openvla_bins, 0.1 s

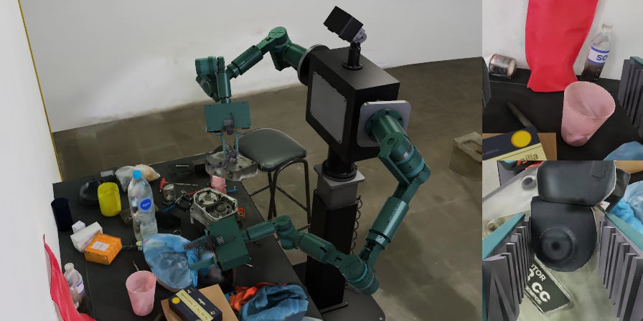R -34 -29 1758, 10 99 5, -99 11 -12, 33. L -150 288 1559, -94 34 -7, -29 -67 69, 69. Camera 1391, 0 -83 -56

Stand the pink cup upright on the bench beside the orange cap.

121 138 139 130 133 134 0 116 131 139 115 156 127 223
